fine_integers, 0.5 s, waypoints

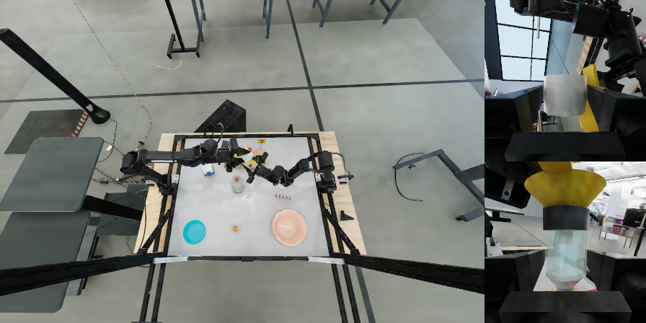R 100 4 185, 52 85 14, 83 -53 17, 48. L 69 -2 305, 16 -95 -26, -20 23 -95, 52. Camera -295 0 1026, 42 2 -91, 0 -100 -3
10028,405,18519,-14334,-9706,-18114,4837,6939,-242,30450,-4100,24607,-19066,5180

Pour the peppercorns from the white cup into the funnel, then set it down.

10025,406,18520,-14327,-9712,-18109,628,7378,192,30907,-6112,24447,-21529,1039
